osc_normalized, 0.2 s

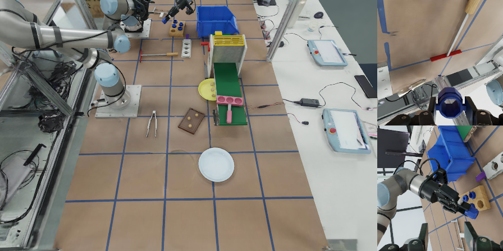R 227 21 365, 52 73 -44, -25 -36 -90, 48. L 286 201 187, -73 -46 -49, 26 -86 43, 39. Camera 427 -1124 998, 0 50 -87, 100 -1 -1

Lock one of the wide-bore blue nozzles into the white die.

[0.000, 0.000, 0.000, 0.000, 0.000, 0.000, -0.10, -0.115, -0.132, 0.134, -0.113, 0.269, 0.065, 1.00]
